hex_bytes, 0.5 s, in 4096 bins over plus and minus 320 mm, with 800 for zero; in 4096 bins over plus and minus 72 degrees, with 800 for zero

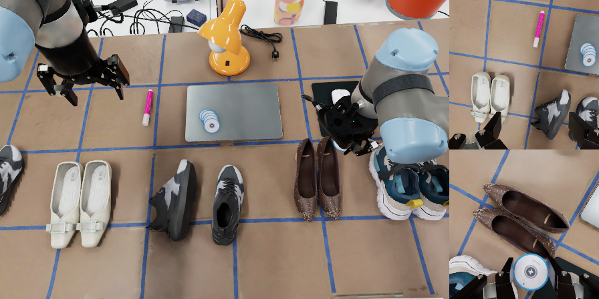R 264 653 311, 0 100 -1, -50 1 87, 48. L -277 489 341, -5 100 -4, 98 6 18, 87. Camera 815, -4 91 42, 100 4 0

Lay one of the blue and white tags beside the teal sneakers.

713731A6C7FD800A13765800800800800800800007
